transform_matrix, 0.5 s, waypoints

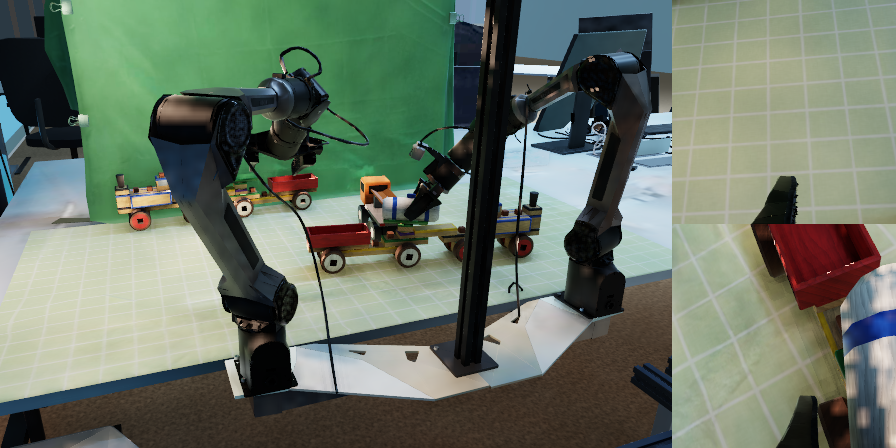R 264 -75 120, 19 63 -75, 88 -44 -15, 69. L 279 208 237, 74 6 -67, -4 -99 -13, 72. Camera -689 424 499, 88 -31 -36, -33 -94 0
right matrix: 0.426 0.885 0.191 0.264 0.635 -0.442 0.633 -0.075 0.645 -0.148 -0.750 0.120; gripper: 0.069
left matrix: 0.669 -0.037 0.743 0.279 -0.124 -0.990 0.063 0.208 0.733 -0.134 -0.667 0.237; gripper: 0.072

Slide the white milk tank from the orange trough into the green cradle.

right matrix: 0.419 0.889 0.186 0.264 0.639 -0.434 0.634 -0.075 0.645 -0.147 -0.750 0.119; gripper: 0.036
left matrix: 0.669 -0.036 0.743 0.278 -0.124 -0.990 0.064 0.208 0.733 -0.134 -0.667 0.237; gripper: 0.073
